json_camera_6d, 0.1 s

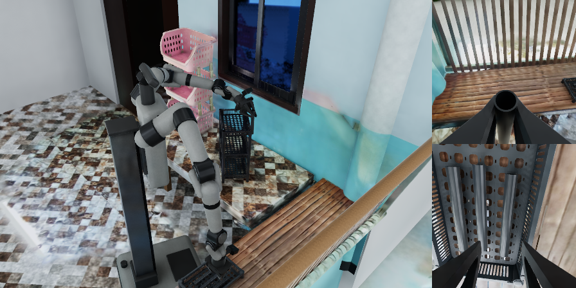R 7 563 1644, -4 79 61, 72 45 -53, 42. L 189 -142 1907, 57 71 -42, -80 36 -48, 16. Camera 1482, 0 -83 -56
{"right": {"position": [0.007, 0.563, 1.644], "rotation": [0.694, -0.415, 0.588, 0.718, 0.447, -0.533], "gripper": 0.042}, "left": {"position": [0.189, -0.142, 1.907], "rotation": [0.190, -0.604, -0.774, -0.802, 0.359, -0.477], "gripper": 0.016}}

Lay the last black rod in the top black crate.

{"right": {"position": [0.006, 0.563, 1.644], "rotation": [0.694, -0.414, 0.588, 0.718, 0.448, -0.532], "gripper": 0.042}, "left": {"position": [0.160, -0.113, 1.857], "rotation": [0.108, -0.560, -0.822, -0.918, 0.261, -0.298], "gripper": 0.000}}
